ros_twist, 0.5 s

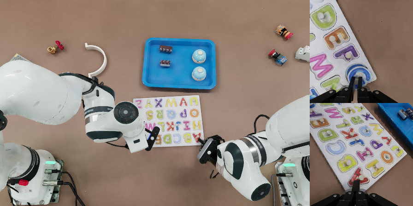R 107 -140 22, 59 35 -73, 77 -53 37, 0. L 116 131 26, 0 1 -100, -91 42 1, 9. Camera -110 23 1043, 35 3 -93, 1 -100 -3

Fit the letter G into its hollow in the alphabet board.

right_twist: {linear: {x: 0.000, y: 0.000, z: 0.000}, angular: {x: 0.00, y: 0.00, z: 0.00}}
right_gripper: {position: 0.000}
left_twist: {linear: {x: 0.000, y: 0.000, z: -0.005}, angular: {x: 0.00, y: 0.00, z: 0.00}}
left_gripper: {position: 0.000}
